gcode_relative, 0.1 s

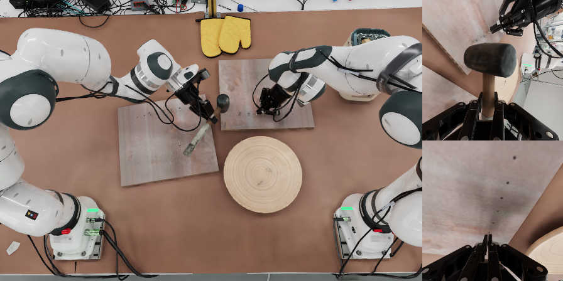R 405 -179 46, -13 47 -87, -96 -27 0, 6. L 331 16 123, -51 -62 -60, -34 -49 80, 26. Camera -97 -4 1034, 36 3 -93, -1 -100 -3

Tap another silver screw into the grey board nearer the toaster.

T1 G91 G1 X-0.3 Y0.5 Z-2.5 A0.0 B0.0 C0.0 S0.1
T2 G91 G1 X0.0 Y0.0 Z0.0 A0.0 B0.0 C0.0 S0.2
